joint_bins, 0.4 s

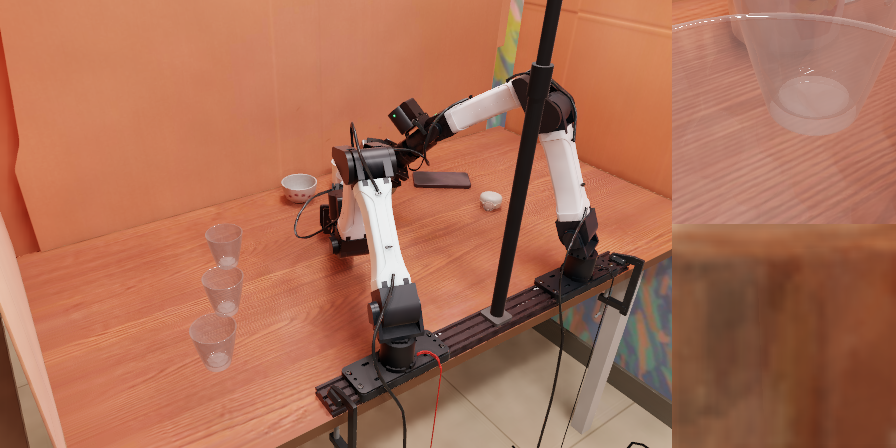R joints 21 113 80 -13 -8 -48, 489 -43 122, 61 38 -70, 78 -40 47, 66. L joints -18 134 52 68 15 5, 492 46 40, 82 -54 -21, -55 -83 -1, 72. Camera -588 741 782, 73 -45 -52, -53 -85 0

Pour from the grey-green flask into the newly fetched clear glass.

111 105 57 215 92 162 167 128 128 128 128 128 128 182
